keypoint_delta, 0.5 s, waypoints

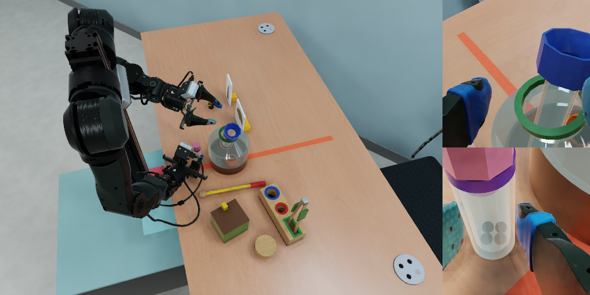R -83 897 589, 47 35 81, 87 0 -50, 26. L -16 708 615, 94 23 -26, -31 21 -93, 49. Camera 922, 0 82 57, 100 0 0

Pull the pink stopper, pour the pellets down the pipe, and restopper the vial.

R500486500522501486478500512 L532460487455498447484516426
